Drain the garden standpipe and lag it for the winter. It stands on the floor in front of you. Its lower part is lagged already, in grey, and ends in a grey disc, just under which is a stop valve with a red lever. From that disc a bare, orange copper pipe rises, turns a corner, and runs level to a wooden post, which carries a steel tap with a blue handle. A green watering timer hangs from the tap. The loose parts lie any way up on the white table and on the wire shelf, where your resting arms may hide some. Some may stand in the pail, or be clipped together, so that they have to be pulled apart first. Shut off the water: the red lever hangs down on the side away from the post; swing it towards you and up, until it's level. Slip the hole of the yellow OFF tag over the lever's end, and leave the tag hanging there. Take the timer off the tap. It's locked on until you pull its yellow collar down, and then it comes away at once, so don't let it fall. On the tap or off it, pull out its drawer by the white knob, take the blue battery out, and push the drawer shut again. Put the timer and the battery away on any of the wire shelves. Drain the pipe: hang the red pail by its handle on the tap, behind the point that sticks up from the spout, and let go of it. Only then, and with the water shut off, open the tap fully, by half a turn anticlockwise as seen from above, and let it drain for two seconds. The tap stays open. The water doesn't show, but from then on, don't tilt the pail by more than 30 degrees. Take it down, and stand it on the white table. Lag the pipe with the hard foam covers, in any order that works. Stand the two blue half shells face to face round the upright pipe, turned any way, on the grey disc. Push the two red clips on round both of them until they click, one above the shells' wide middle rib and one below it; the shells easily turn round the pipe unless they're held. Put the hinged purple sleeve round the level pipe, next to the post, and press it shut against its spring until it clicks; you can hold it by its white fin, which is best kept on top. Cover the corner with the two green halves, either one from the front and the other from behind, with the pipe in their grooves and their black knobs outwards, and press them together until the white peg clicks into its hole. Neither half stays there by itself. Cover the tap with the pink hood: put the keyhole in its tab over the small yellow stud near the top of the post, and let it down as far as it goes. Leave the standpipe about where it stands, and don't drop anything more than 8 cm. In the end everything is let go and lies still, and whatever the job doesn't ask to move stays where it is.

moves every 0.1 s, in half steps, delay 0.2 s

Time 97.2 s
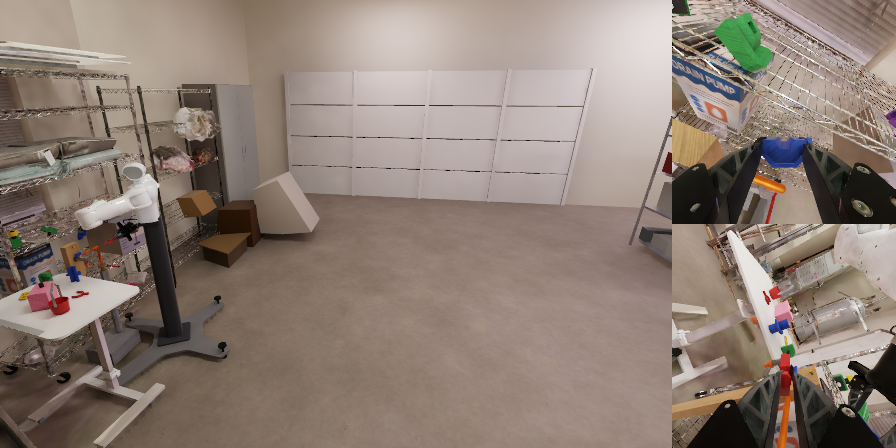C520 R124729794477516404460409494013e123669915 L076714794425565514486464592044e153661712

L496544556501476485490
L495546556501474485490
L492546552501472485490
L491544554502470488490
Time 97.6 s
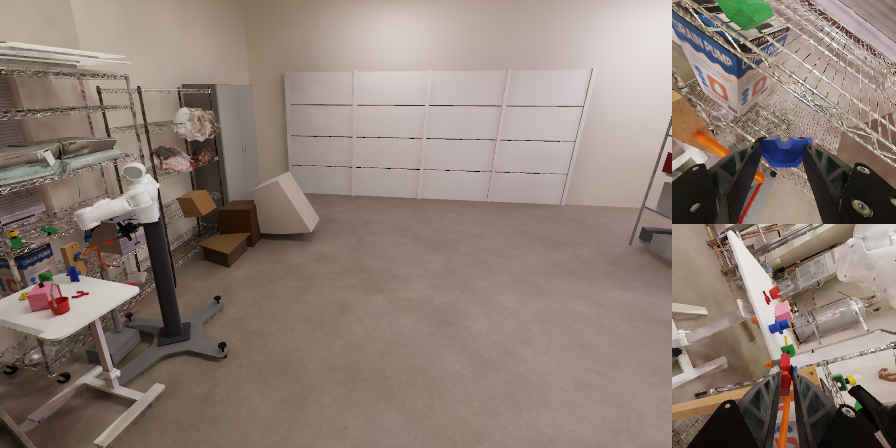C520 R124729794477516404460409494013e123669915 L076723805432573501465466587044e140667728

L492544552502468488490
L501546545502466488490e468494588
L506548536503466486490e474486582
L513550522499468485490
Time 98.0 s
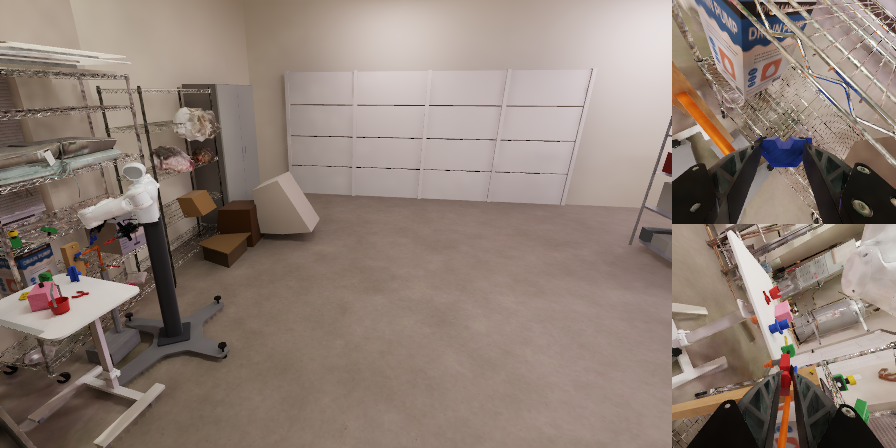C520 R124729794477516404460409494013e123669915 L075732816441580488442468575044e133671746

L520554514501468481490
L529560508499468478490
L529558502499468480490
L525554496496470482490
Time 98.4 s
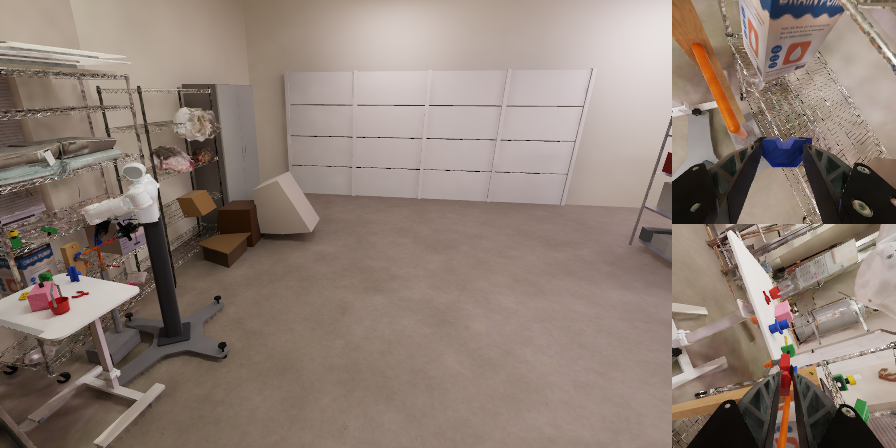C520 R124729794477516404460409494013e123669915 L079742819454586477424475561044e131671759

L524552494497472480490
L513532494498482489490
L511526493497484490490
L515530495498480489490e500496530
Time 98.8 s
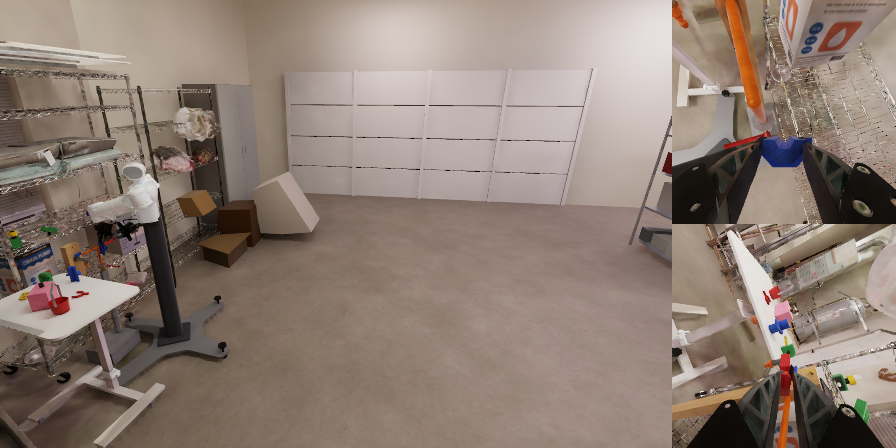C520 R124729794477516404460409494013e123669915 L084752818472591468410488543044e130672769

L512528496497482490490
L503516492498488495490
L508516496500488494490
L510514497500488494490
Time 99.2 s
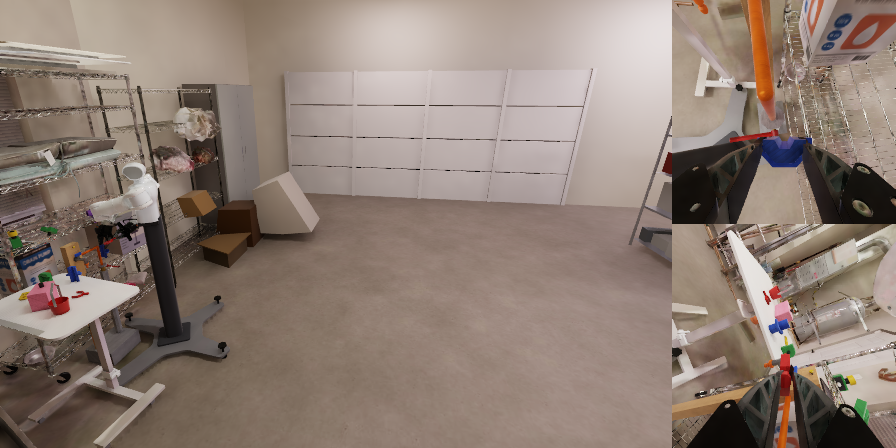C520 R124729794477516404460409494013e123669915 L086757817483592464405494532044e131672774

L509514499498488495490e501492520
L507514498498488495490e501492522
L502512494497490497490
L504512495499490496490
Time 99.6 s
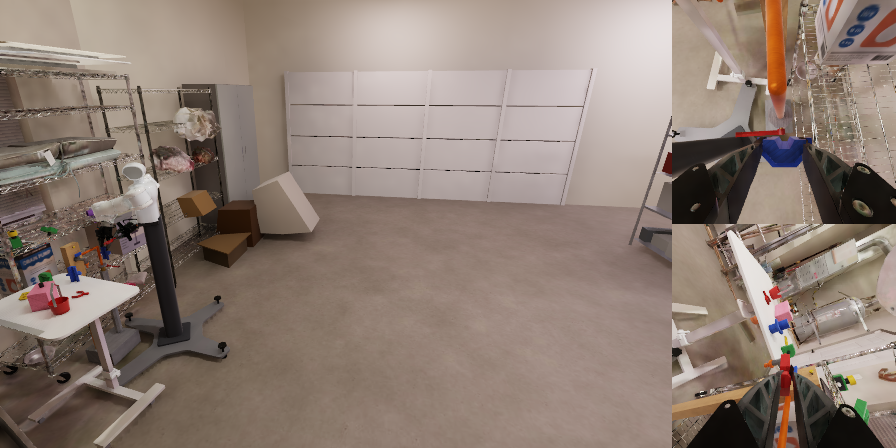C520 R124729794477516404460409494013e123669915 L088760817489592463403498524044e131672776

L506508500
L504502501
L503500503
hold
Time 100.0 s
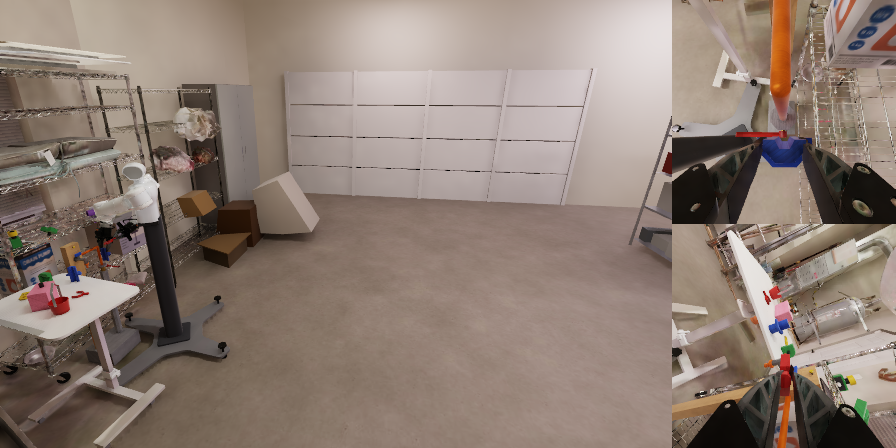C520 R124729794477516404460409494013e123669915 L088762816493592462402500519044e132673778

L503500503
L503500503
hold
L501504485
L498506471497500501490
L496506464
L497502480
L495502483
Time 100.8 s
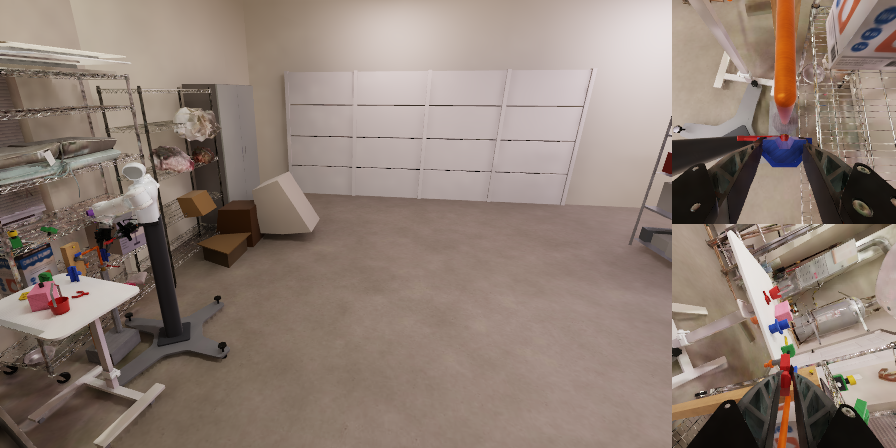C520 R124729794477516404460409494013e123669915 L088762813493592461402501518044e132673776

L494502481
L493502478
L494502481
L497500486
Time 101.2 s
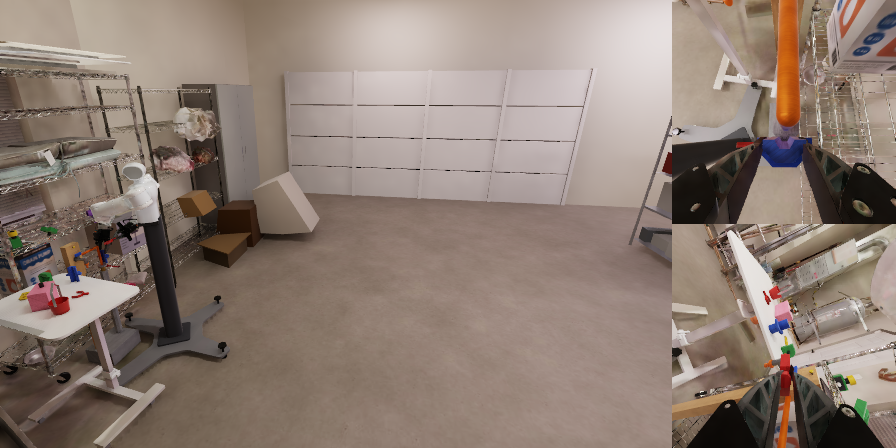C520 R124729794477516404460409494013e123669915 L088763809493592461402501518044e131673773

L496502488
L494504487
L496504488
L498504493
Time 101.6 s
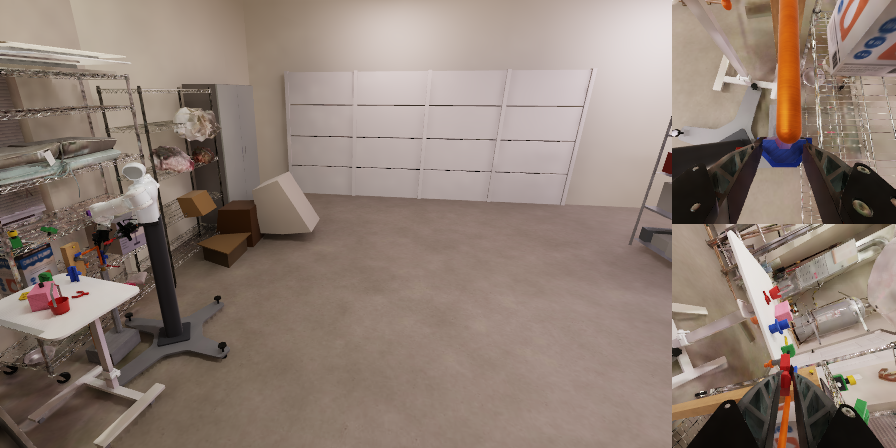C520 R124729794477516404460409494013e123669915 L088763807493592461402500518044e131673771

L499502497
L497500497
L497500497
L497500497
L497500497
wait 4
L500500500500502500515
L500500500500502500515
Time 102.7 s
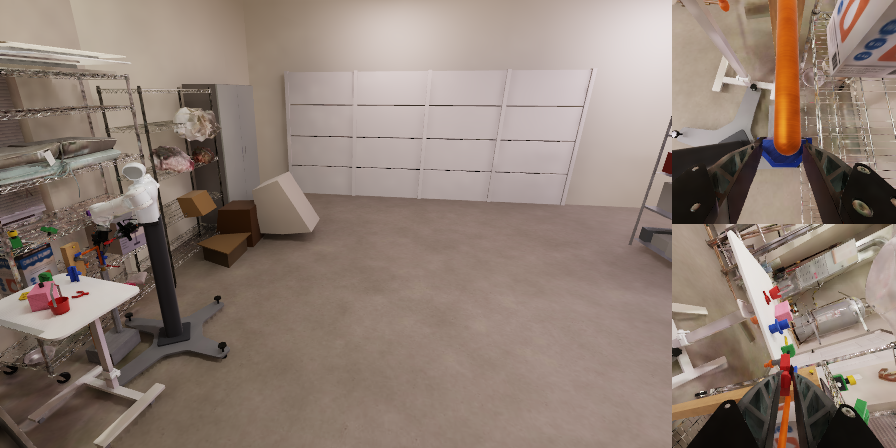C520 R124729794477516404460409494013e123669915 L087764806493592461402500519044e131674770

L502500501500500500513
hold
hold
hold
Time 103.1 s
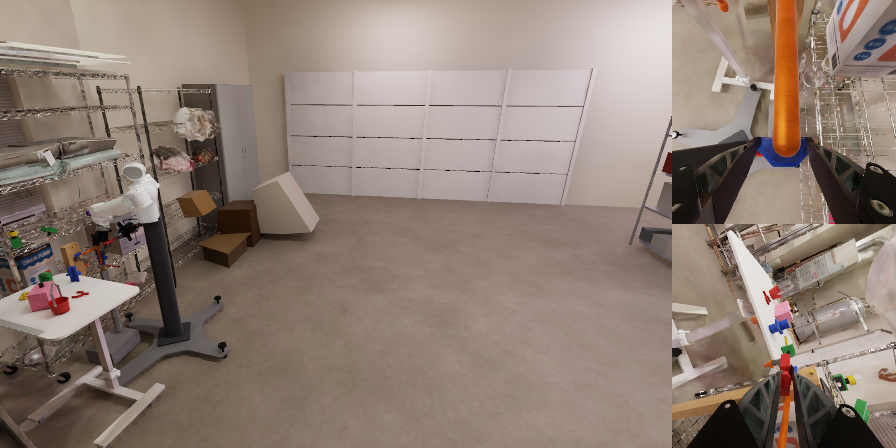C520 R124729794477516404460409494013e123669915 L087764806493592461402500519058e131673770

hold
L501486504
L502472511
L504446523502502501500
L508426535506504500500
L505430527522506499500
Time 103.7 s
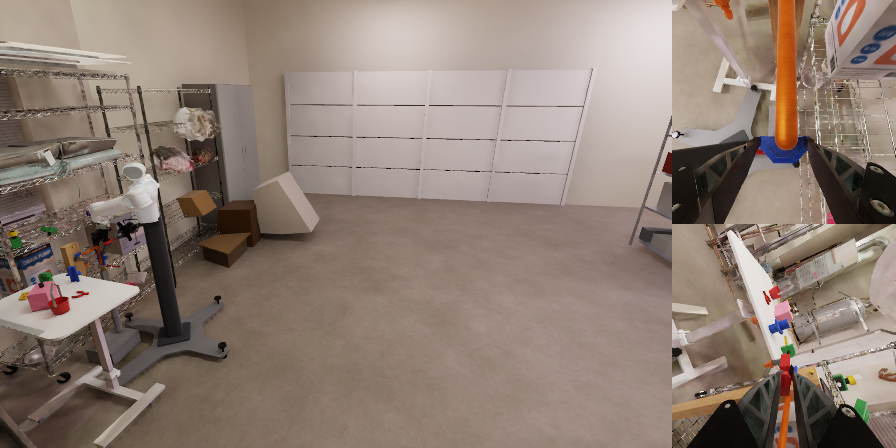C520 R124729794477516404460409494013e123669915 L088760807493592461402500519058e130671769

L500442513534508500500
L496450492537506503500
L495450485538506507500
L492456469536504513500
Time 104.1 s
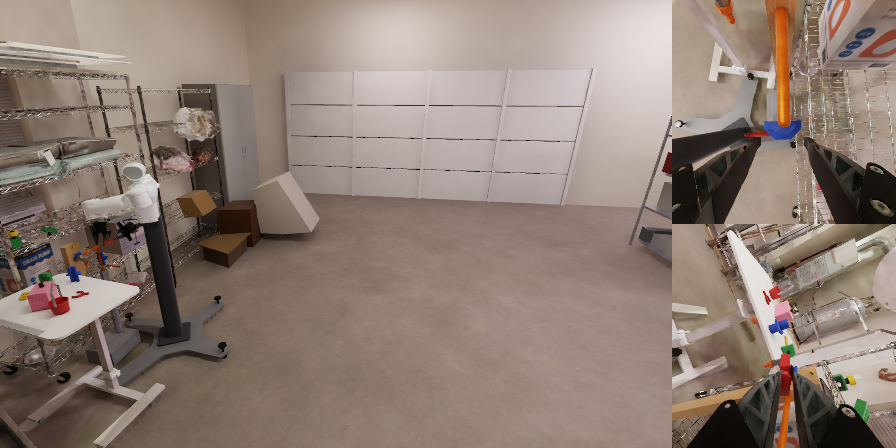C520 R124729794477516404460409494013e123669915 L087745811490598480403495523058e130665754

L494462459534504519500
L497466456527502525500
L498466454524498528500e574550408
L499468455523494530500e583558419
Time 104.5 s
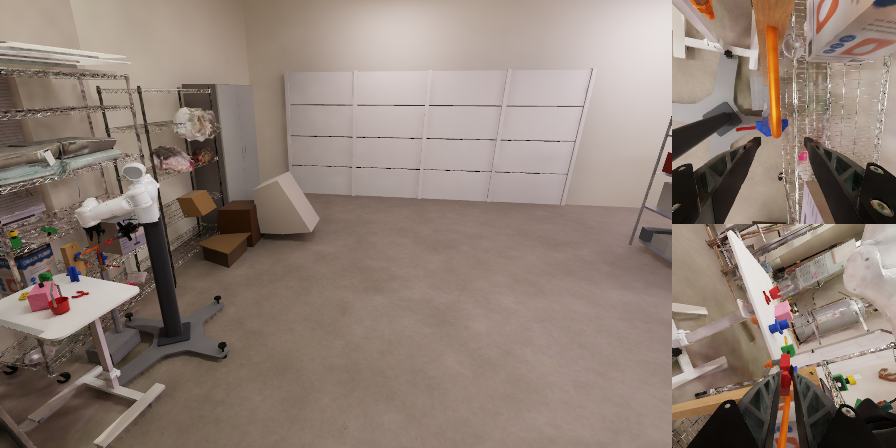C520 R124729794477516404460409494013e123669915 L085737802476597504405476521058e139669732

L503472456521492529500
L506470455518492532477
L506470453515490533477
L512472451511488534487e598544459
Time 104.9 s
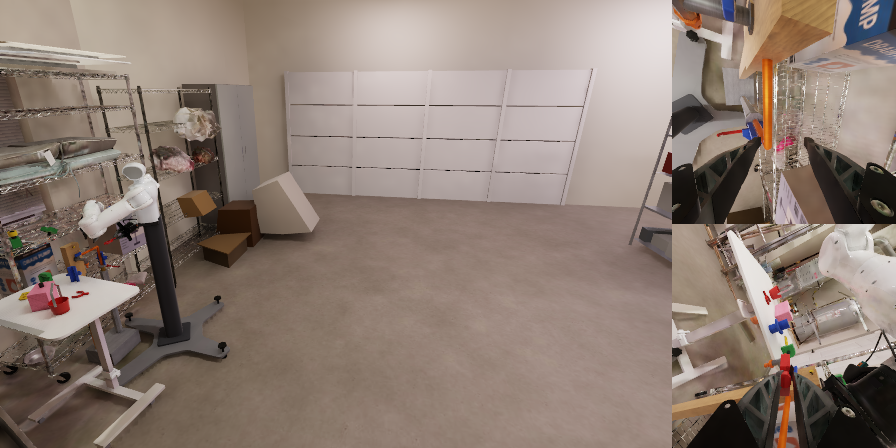C520 R124729794477516404460409494013e123669915 L084730792453587515413451511049e156678716

L512472451509488533500e601544469
L517478449507486532500
L517480442505484534500
L520486439502484530500
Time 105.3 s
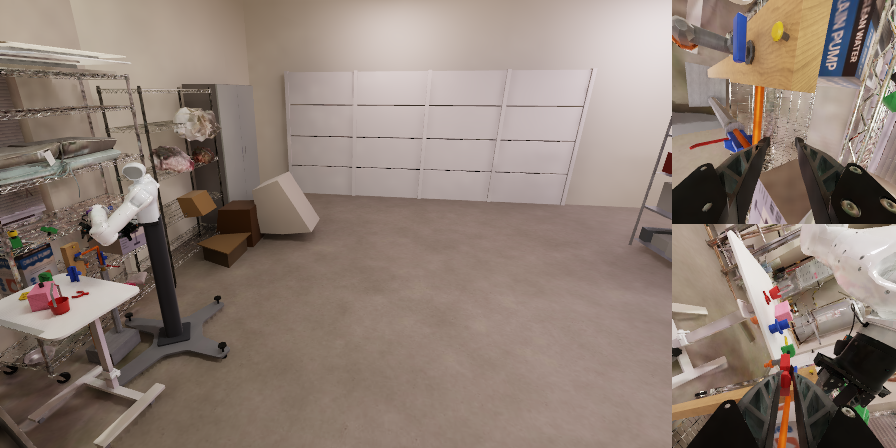C520 R124729794477516404460409494013e123669915 L085724781431571515429430499036e176684708

L521490435498482529500
L526498435496478528500e590522503
L530504436495476526500e591526514
L533514440494476523500
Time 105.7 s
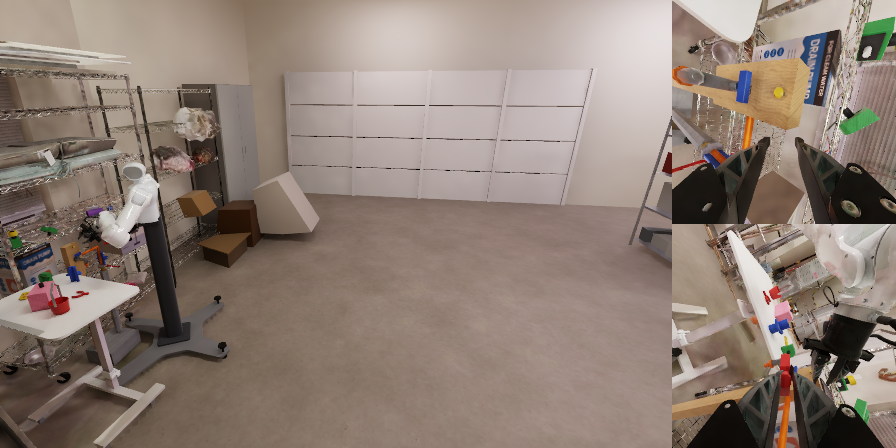C520 R124729794477516404460409494013e123669915 L088721769416554505445416493036e193686704

L533518440494476523500
L535528440492474521500
L535532438491474518500e572532541
L537536445492474516500e574540555
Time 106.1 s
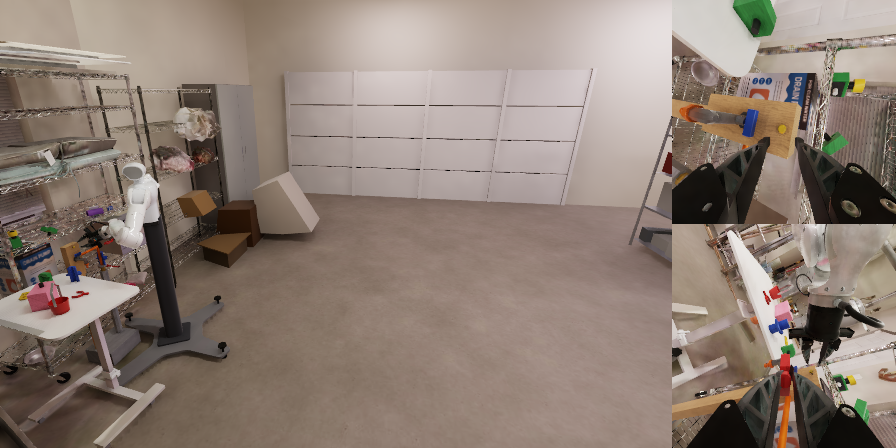C520 R124729794477516404460409494013e123669915 L095723754407534485467406489036e210691709

L539542446492472516500
L538544448493472514500
L540546449491472512500
L543546452492472510500e558538587
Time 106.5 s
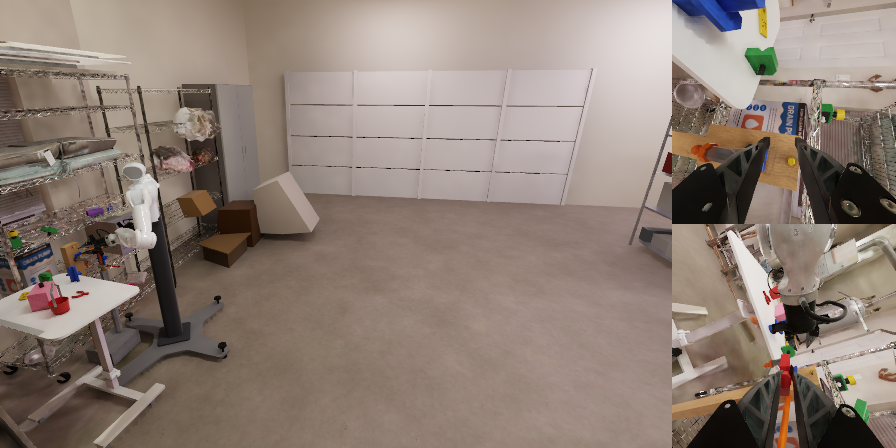C520 R124729794477516404460409494013e123669915 L102728744408520465483402490036e223698720

L544546454493470508500e558540602
L549546454492468505500
L548544456492468505500
L546542461492470504500e527524601
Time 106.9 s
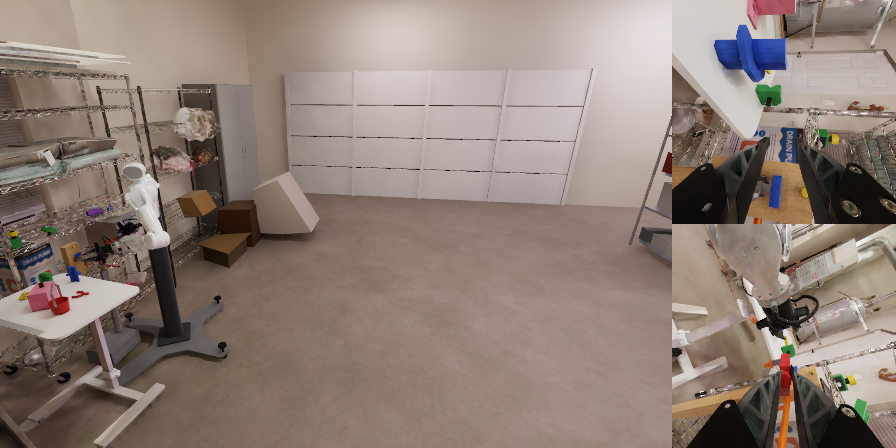C520 R124729794477516404460409494013e123669915 L111736734417510446492400494036e233704737

L540538468493474502500e523520600
L535532474496480501500
L520520486498490499500
L517516489498490499500e505504555
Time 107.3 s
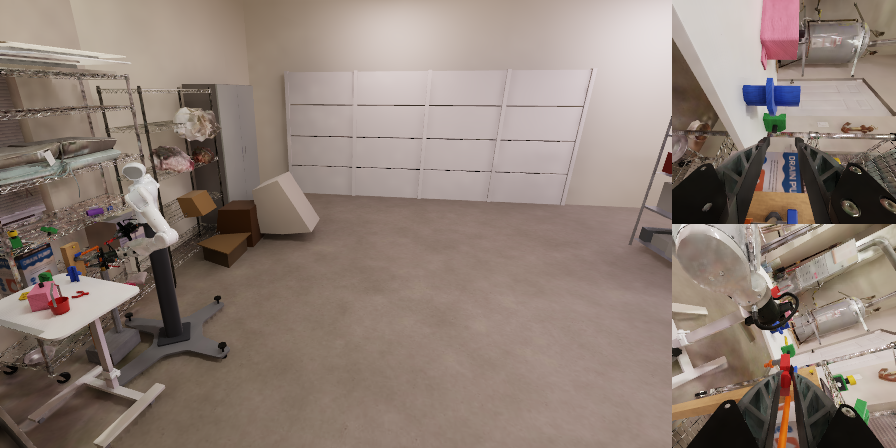C520 R124729794477516404460409494013e123669915 L118742728427504432496400498036e236708752

L517514487497488501500e504506570
L519520488500488500500
L515514488498492499500
L514512492498492499500e500500547
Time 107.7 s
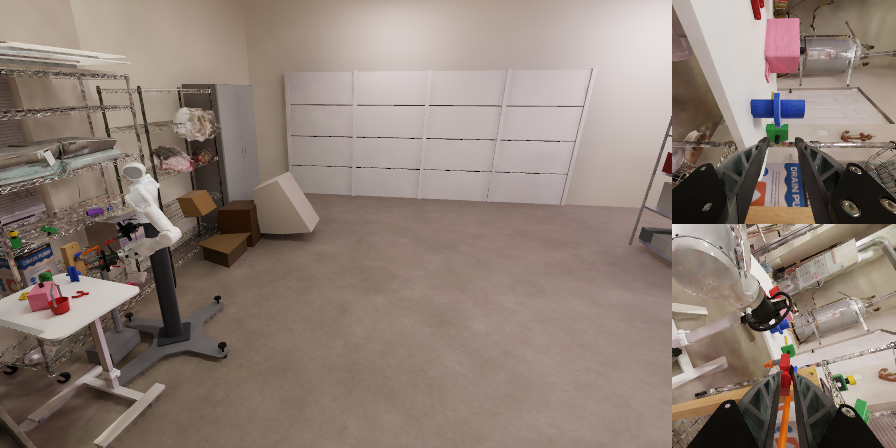C520 R124729794477516404460409494013e123669915 L121744725433502426497400500036e237709764

L514512492500492500500e498500557
L515516493501492498500
L514514490498492499500
L508508496e496500528
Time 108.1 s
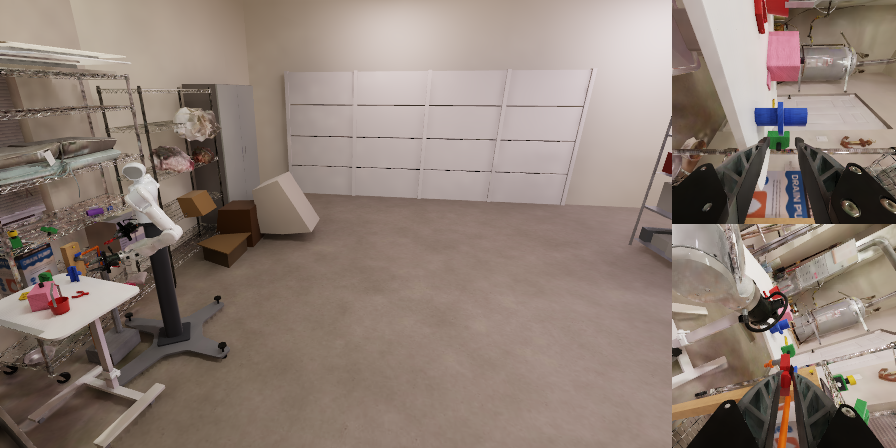C520 R124729794477516404460409494013e123669915 L124746723437501423497400501036e236710771

L503506499e498498523
L504506499
L503504499
L502504501
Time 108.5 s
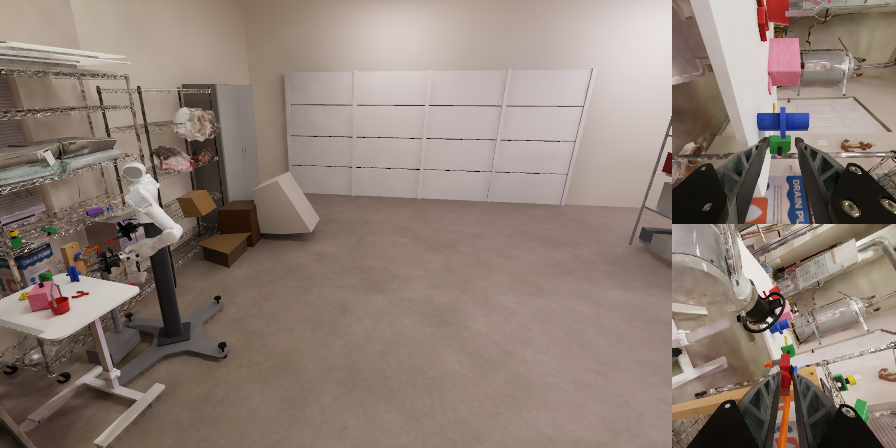C520 R124729794477516404460409494013e123669915 L124746723438500421498400502036e235710774

L502504501
hold
hold
hold
hold
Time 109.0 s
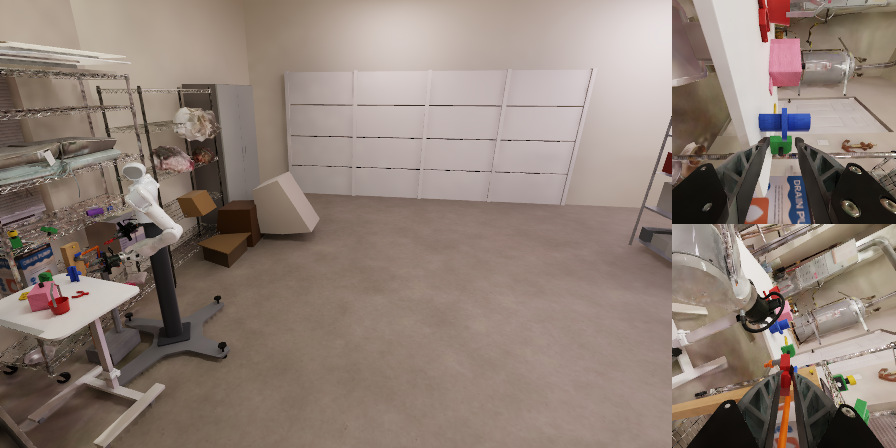C520 R124729794477516404460409494013e123669915 L125747723438500421497400501036e236710774

L503500497500506500489
L507500492500512500489
L509500486500514500494
L507498486500514500500e523486489
L509498488500514500500e522486491
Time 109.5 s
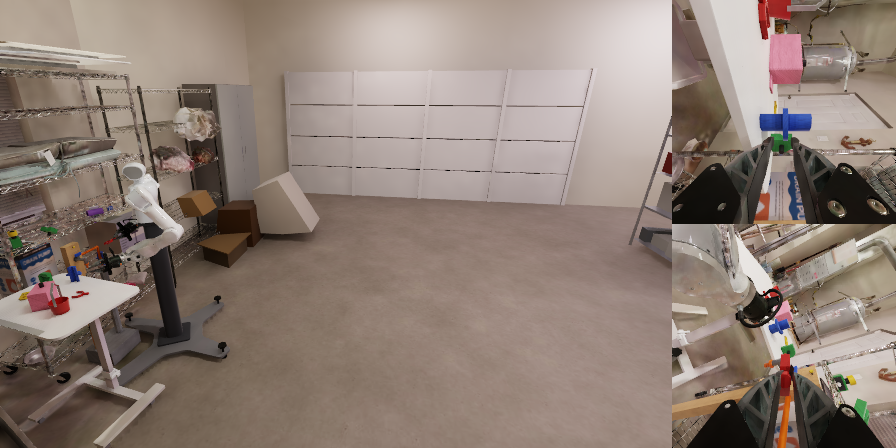C520 R124729794477516404460409494013e123669915 L126747722433501426497400501025e239708772

L507498492500506500500
L502498494
L498496499
L498496499
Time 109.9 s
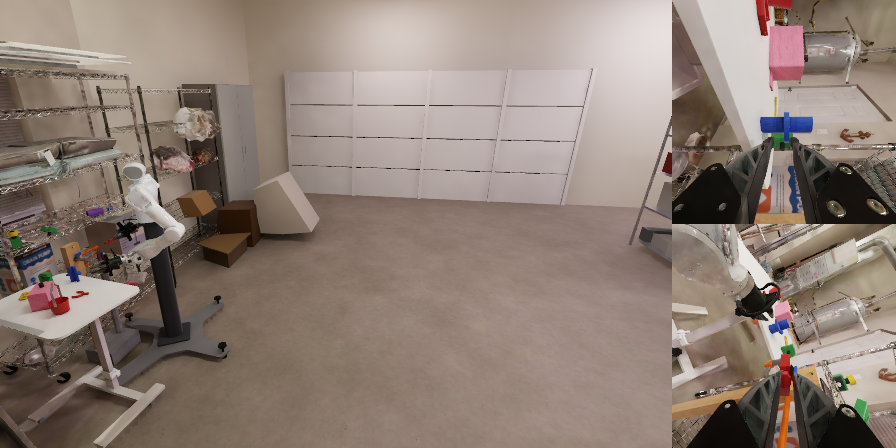C520 R124729794477516404460409494013e123669915 L127748720429501430497400501025e241706770

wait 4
L480498480500500500510
L461498462500500500510
L462496458497500501506
L471500468
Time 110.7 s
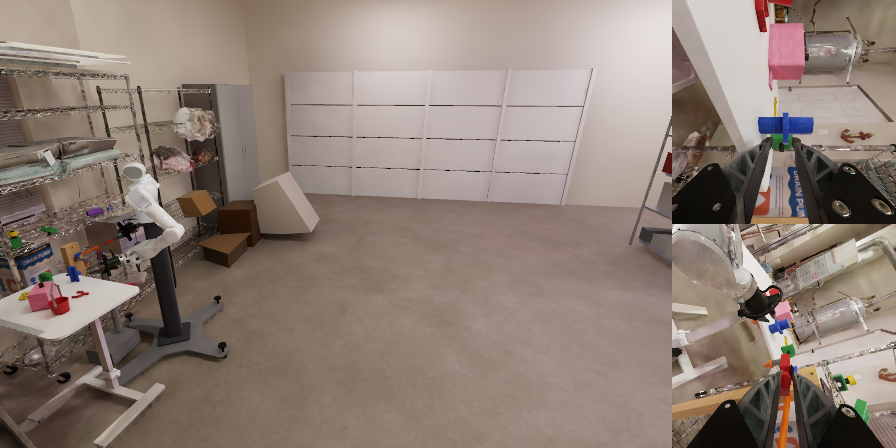C520 R124729794477516404460409494013e123669915 L123747716429501430497400501034e239708768

L475502474
L477502477
L488502487
L498502495
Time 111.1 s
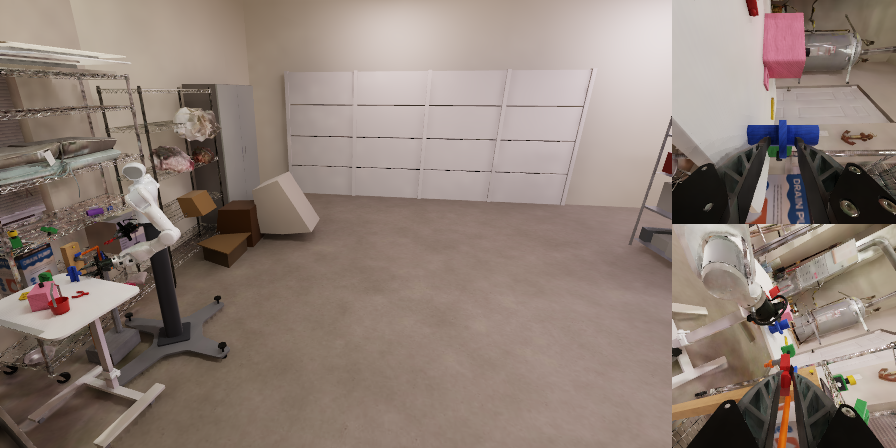C520 R124729794477516404460409494013e123669915 L118746711429500430498400502035e235711765

L502504501501502498465
L502504501501502498465
L500502500500500500480
L500500500500500500492
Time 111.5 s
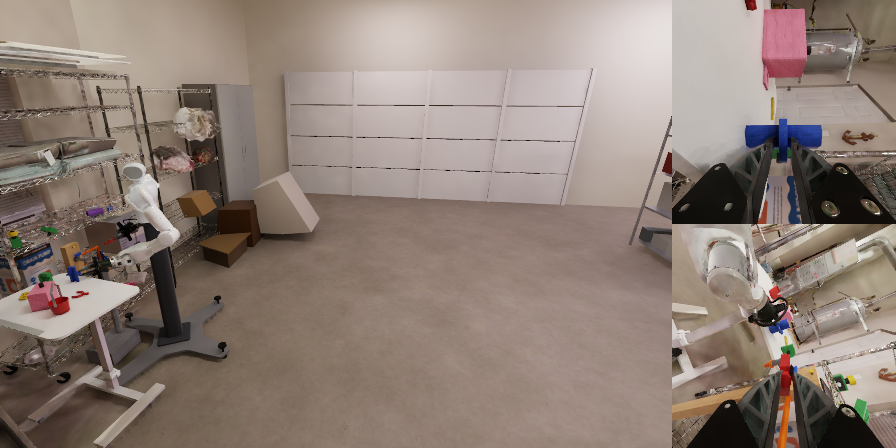C520 R124729794477516404460409494013e123669915 L117747710428501430497400502009e234711764

L500500500500500500492
L500500500500500500492
L500478500
L500454500
L500440500
L499442502
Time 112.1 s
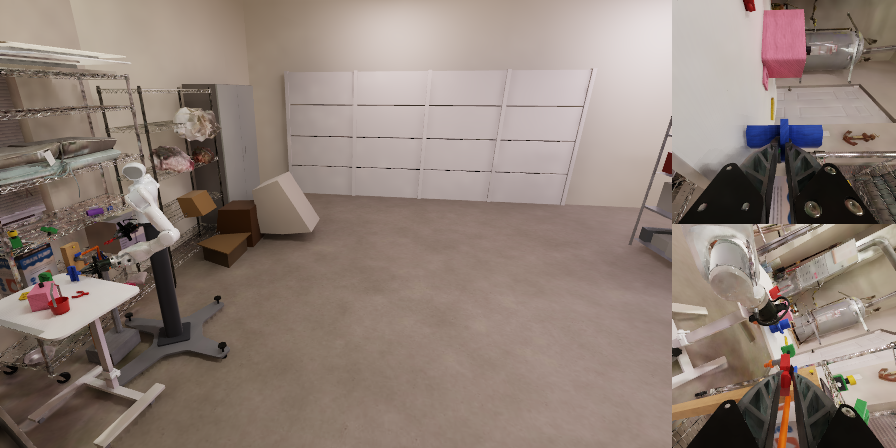C520 R124729794477516404460409494013e123669915 L117744710429501430497400501009e235710763

L499464502e510494508
L499486502e502500511
hold
hold
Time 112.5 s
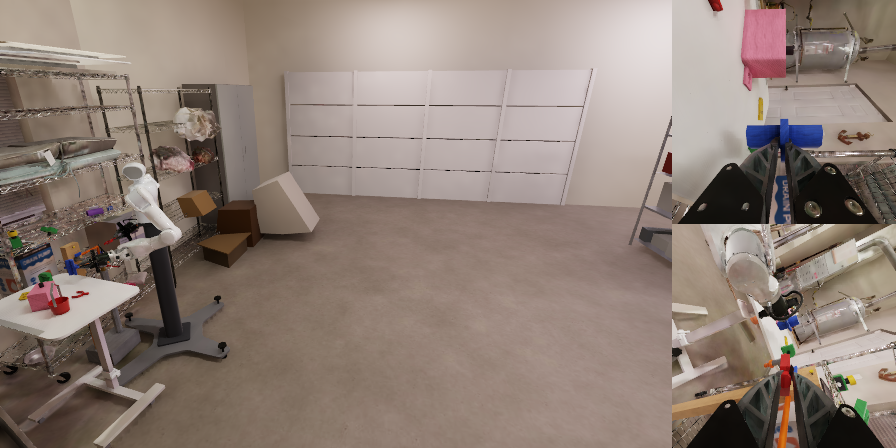C520 R124729794477516404460409494013e123669915 L117736710428501430497400502009e238709762

hold
L495492513486500491492
L490484526475502480492
L487480536471504479492
L488476534468504482492e498502516
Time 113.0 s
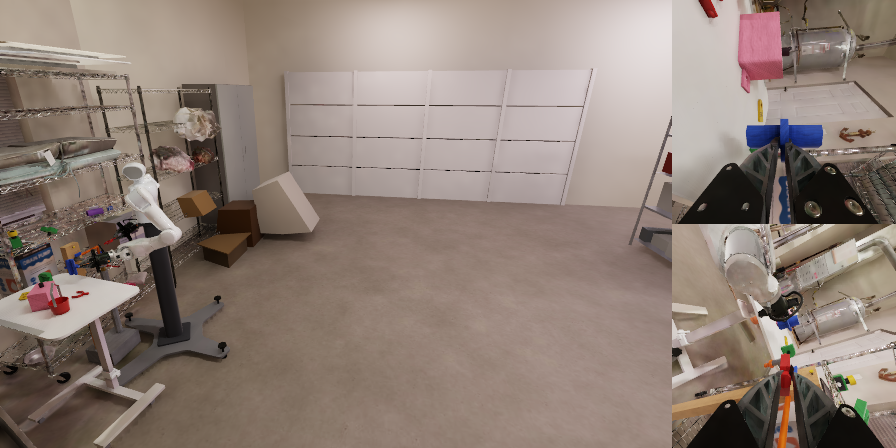C520 R124729794477516404460409494013e123669915 L116735712428500430490401511009e238709763

L489480536468504484492e498504535
L495486532470502483492
L494488534468504484492
L493486536467506486492e503498533
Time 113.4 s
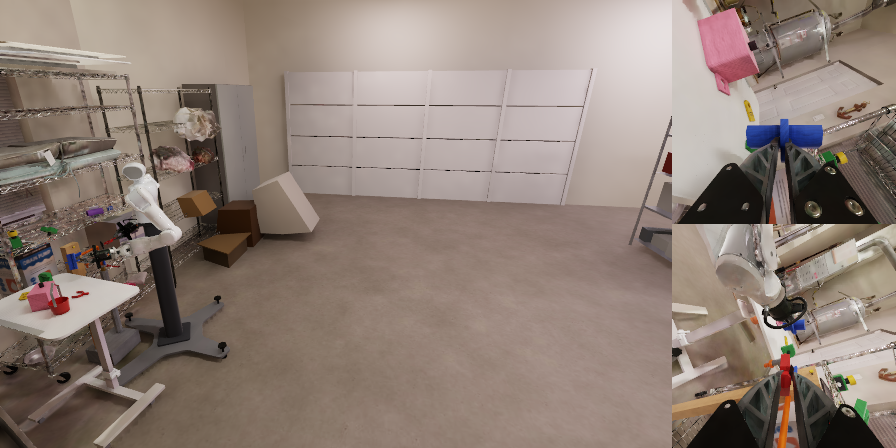C520 R124729794477516404460409494013e123669915 L114730719426493433477409535009e238709765

L496490535467508486492e503498544
L502494530468506488492
L500494530466506490492
L499494532466506490492
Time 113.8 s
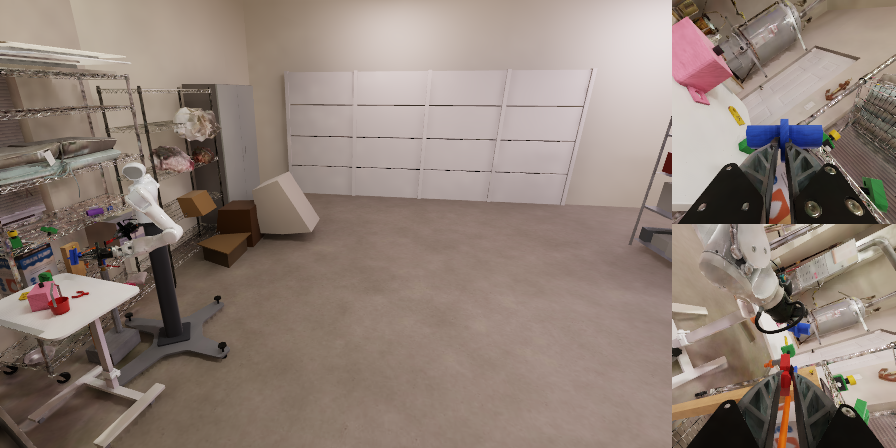C520 R124729794477516404460409494013e123669915 L113726727421483440472423558009e238708770

L501496532467508490492e503494527
L503498533467510490492e504494531
L504500529467508492492
L502498529464510493492
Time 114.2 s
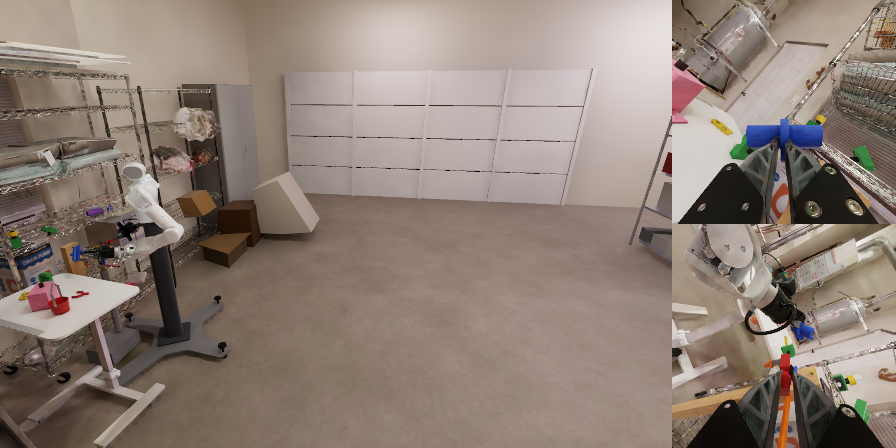C520 R124729794477516404460409494013e123669915 L113724734417475451472443577009e239708772

L502500529464510493492
L504500529466510494492e502496511
L504502531466510494492e502498513
L505502527465510496492
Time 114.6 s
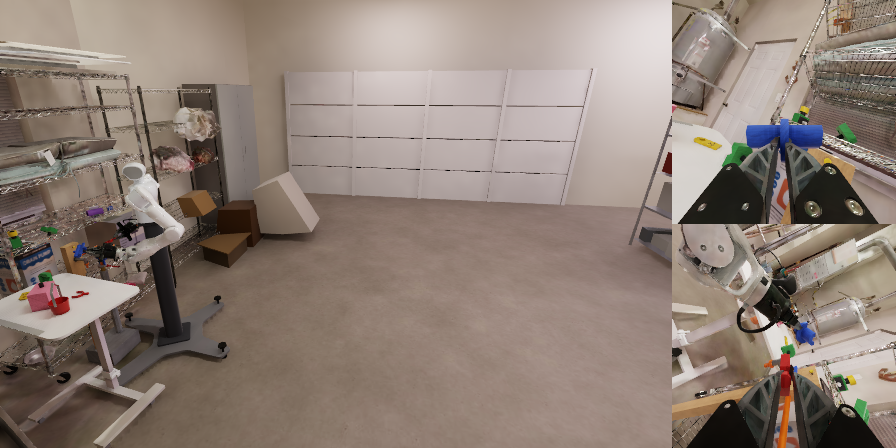C520 R124729794477516404460409494013e123669915 L113723740412467465476467591009e240707773

L505504527465512496492
L504504529465512496492
L504504531465512496492e497500508
L504508529465512498492e497502508
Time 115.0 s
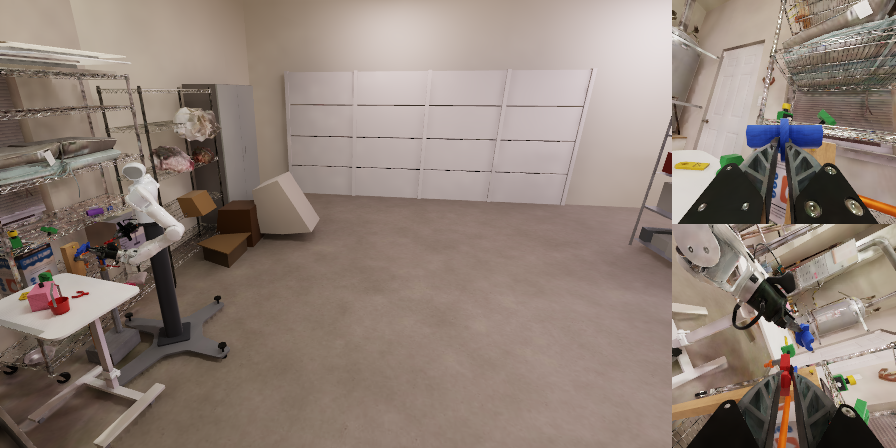C520 R124729794477516404460409494013e123669915 L114723747409463482483492598009e240707774

L505510527465510498492
L502512530465510498492
L499514532467510498492
L497518533467512498492
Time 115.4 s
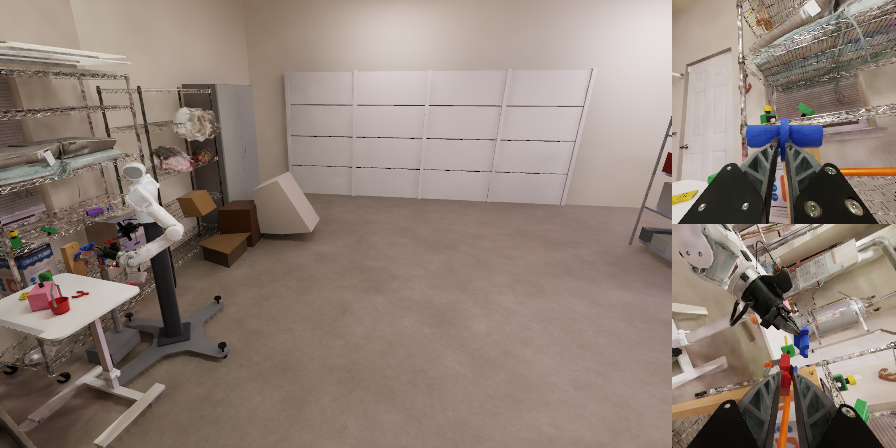C520 R124729794477516404460409494013e123669915 L115725754407462500492519598009e239707775

L493524536464512500492
L491530537464512500492
L486540538468510499492e484514475
L484546539469510497492e487514455
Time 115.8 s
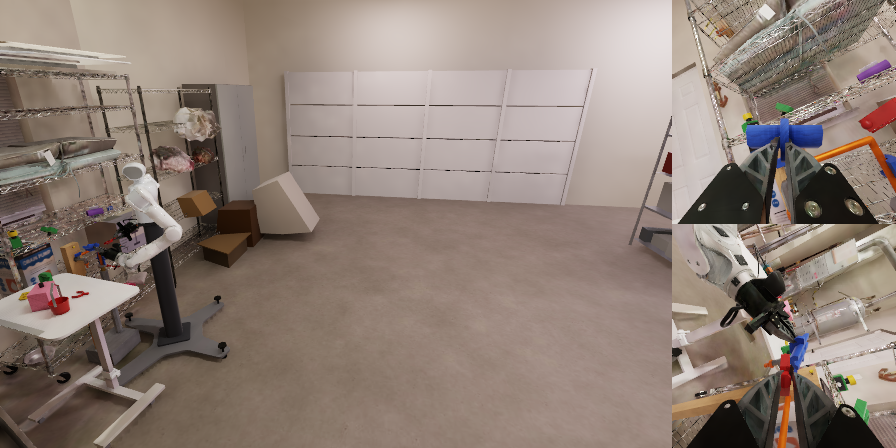C520 R124729794477516404460409494013e123669915 L113730762408466519501545589009e236710774

L483552547469512497492
L482552543473510499492
L484556539475508499492e471516481
L484558537475508499492
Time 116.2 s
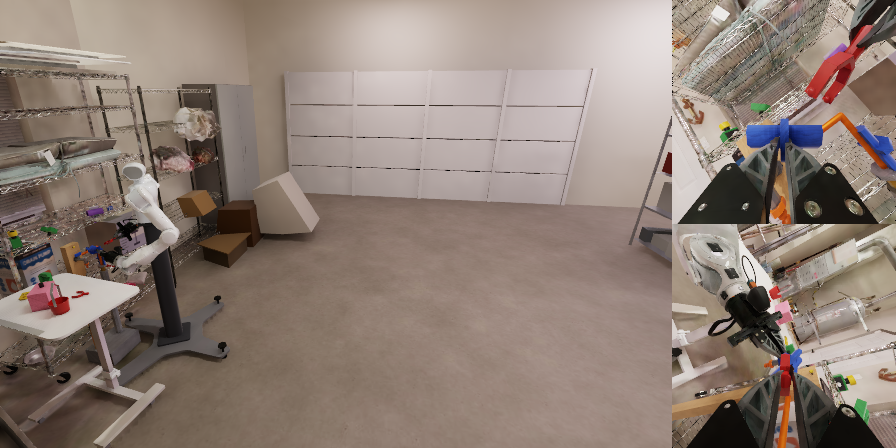C520 R124729794477516404460409494013e123669915 L110740770409473532507564577009e231713770

L486564531474508501492
L486562527473508503492
L485566522473508503492e459514443
L484566520473510505492e455512426
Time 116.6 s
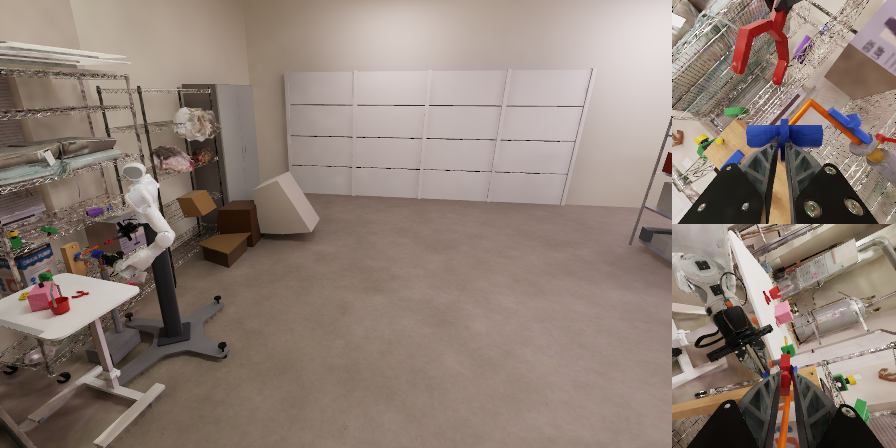C520 R124729794477516404460409494013e123669915 L107751776411478541510577563009e225716767

L485568522468514507492
L480562518467514509492
L477544515469514510492
L475532510469514510492e445500452
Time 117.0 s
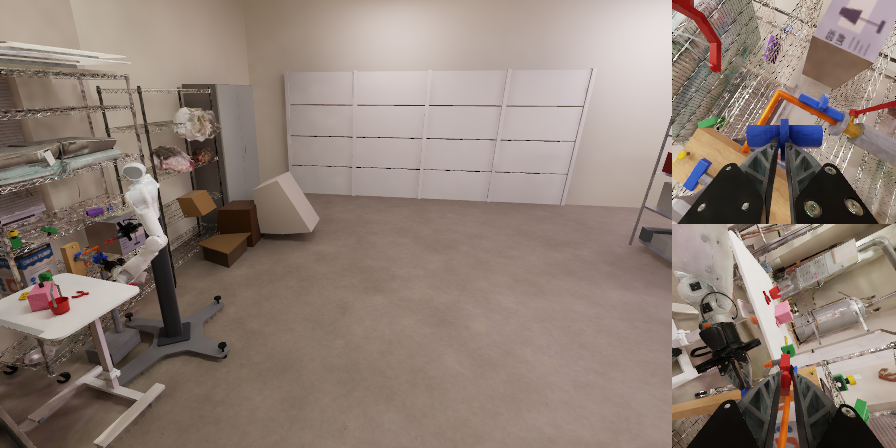C520 R124729794477516404460409494013e123669915 L104763780415483551509589544009e214718757

L472516511468516512492e446496455
L472510513467518514492
L466500517474520512492
L467498515480520508492
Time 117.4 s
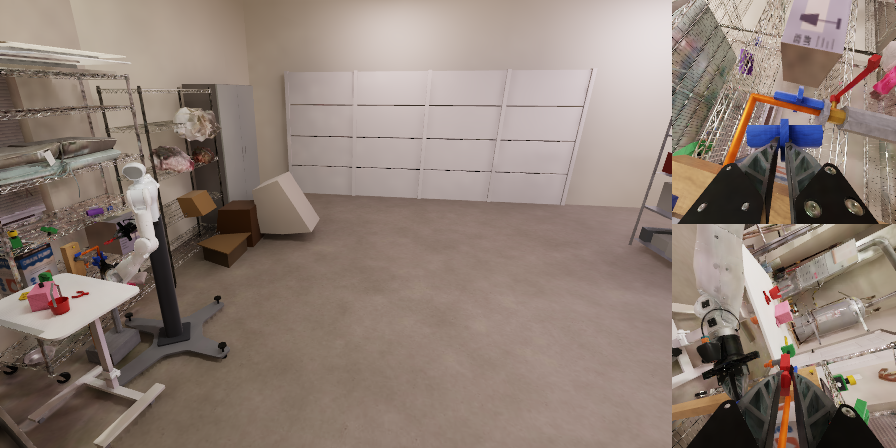C520 R124729794477516404460409494013e123669915 L097769784424490564503598518009e202718748

L472498511483516506492
L480500508488514504492
L483500505491512501492
L486502503494510500492
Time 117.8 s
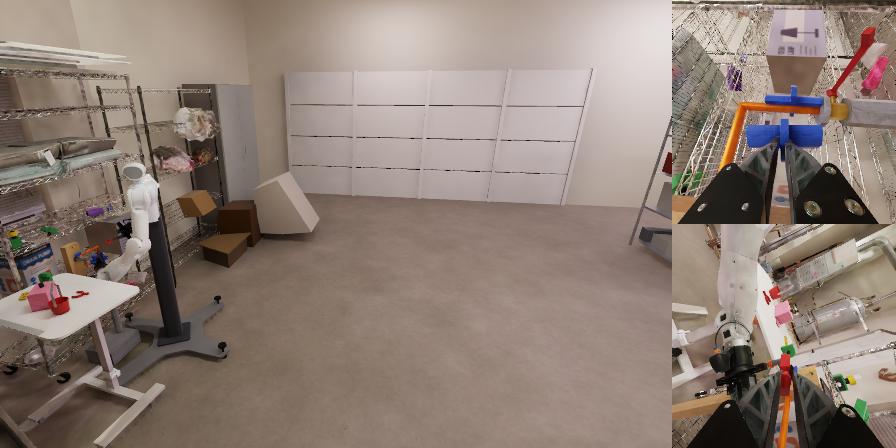C520 R124729794477516404460409494013e123669915 L091768787433495574499600506009e193717745

L490502505494508500492
L490500505494508498492
L487500506494510498492
L488500504494508500492
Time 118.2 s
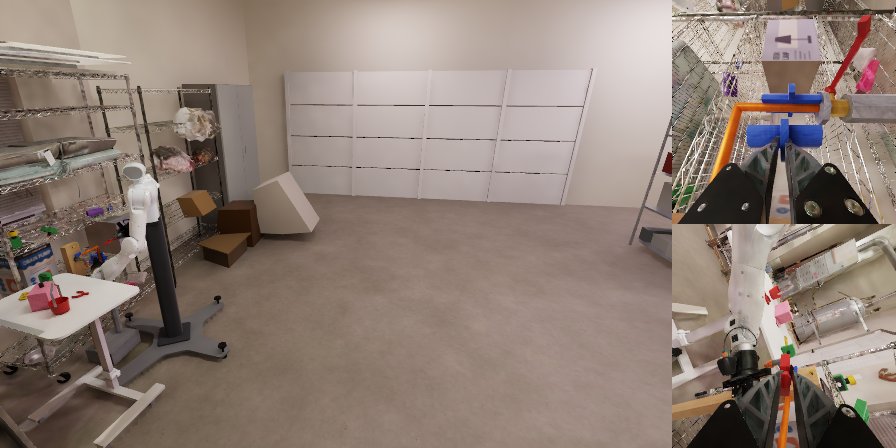C520 R124729794477516404460409494013e123669915 L088768787438499578500600501009e188716743

L494500504
L501502504e492496493
Le493496491
hold
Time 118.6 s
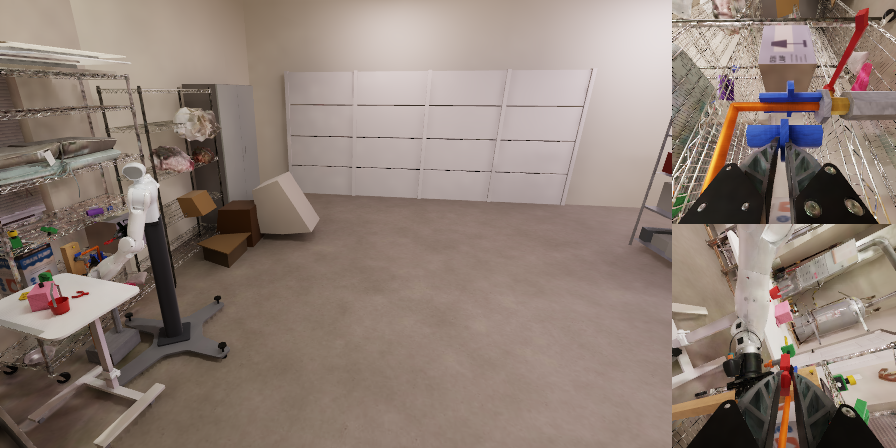C520 R124729794477516404460409494013e123669915 L087768788440500580500600499009e185716742

hold
hold
hold
hold
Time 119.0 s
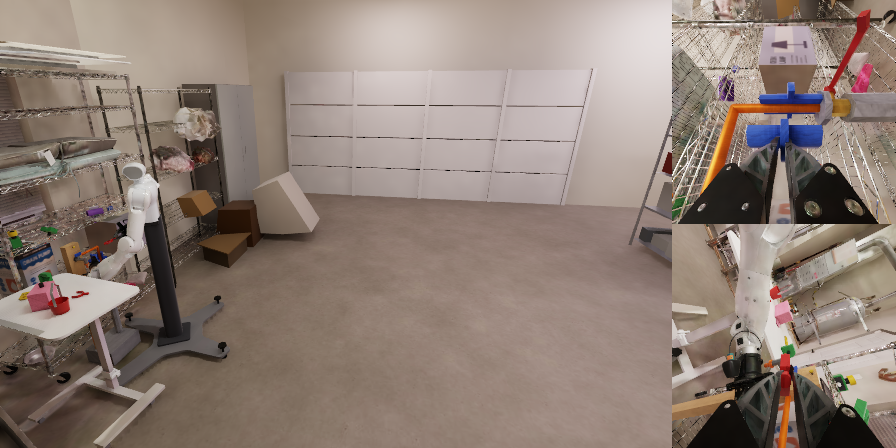C520 R124729794477516404460409494013e123669915 L087768788440501580500600499009e185715742

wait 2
L503504514
L507506526
L509506533504502499492
L504500523
L503502516
L504502518
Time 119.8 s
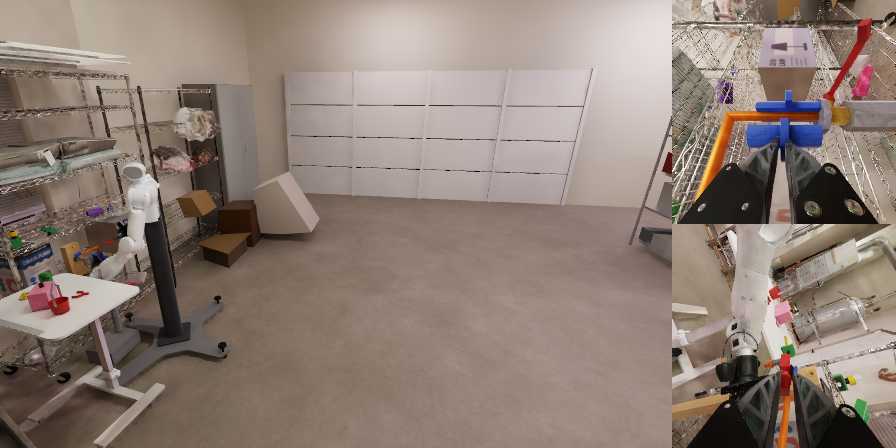C520 R124729794477516404460409494013e123669915 L088769792441500581500600500009e186716743

L503502520
L503500520
L503500514
L503502514
